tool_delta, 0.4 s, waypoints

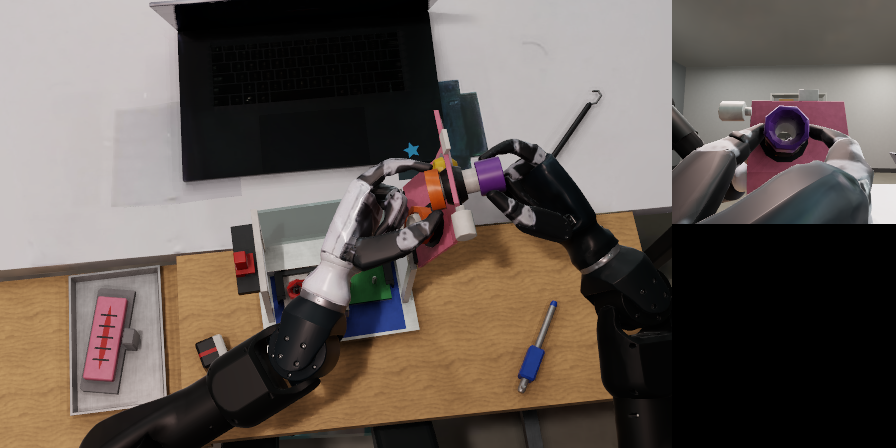R 158 816 377, -85 -52 -11, -13 0 99, 33, tips 10 90 163, 11 145 178, -5 100 117, -19 108 113, -38 117 111. L 97 830 366, 90 -42 9, -21 -25 95, 40, tips 10 98 159, 11 161 162, 26 112 111, 34 109 111, 57 108 108. Camera 1117, 0 93 37, 100 0 0

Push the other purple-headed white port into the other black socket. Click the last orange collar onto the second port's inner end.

R490500508500500500467t500500500i500500500 L502500500499500499460t500500500i500500500
